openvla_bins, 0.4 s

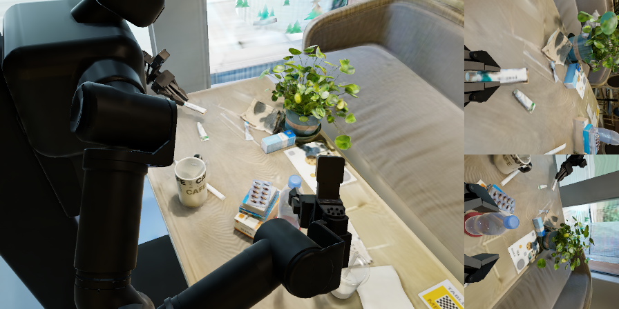R 175 88 823, 5 -24 97, 100 4 -4, 61. L -188 -206 1409, 74 67 11, -49 64 -60, 15. Camera 899, 0 -72 -70

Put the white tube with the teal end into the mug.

128 128 128 128 128 128 149 127 105 59 178 176 204 0
